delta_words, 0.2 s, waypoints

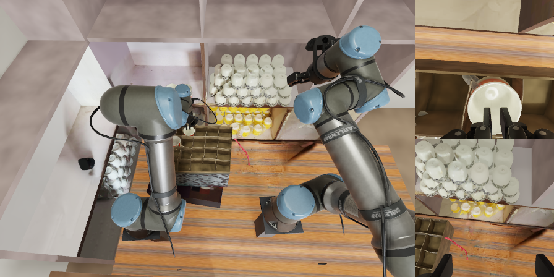R 335 600 590, -3 88 48, 100 -1 7, 88. L -140 1069 713, 0 100 0, 100 0 4, 14. Camera 1020, -2 86 51, 100 2 0

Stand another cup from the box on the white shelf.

L down 18 near 1 tipaway 0 open 1
